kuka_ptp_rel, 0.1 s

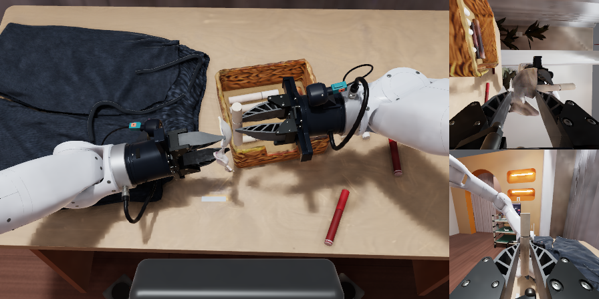R joints -8 -52 -37 -69 101 -41 69, 403 -15 214, -14 99 1, 99 14 0, 14. L joints 36 -46 12 -70 -128 32 -61, 398 17 149, 14 -98 13, -2 13 99, 38. Camera 8 3 851, 48 1 -88, 0 -100 -1

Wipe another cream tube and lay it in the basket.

R: PTP_REL {A1 1.78, A2 0.54, A3 -0.95, A4 0.00, A5 -1.57, A6 1.38, A7 -0.32}
R: GRIP(0.0)
L: PTP_REL {A1 0.00, A2 1.06, A3 0.15, A4 0.29, A5 0.92, A6 0.76, A7 -1.49}
L: GRIP(0.0)
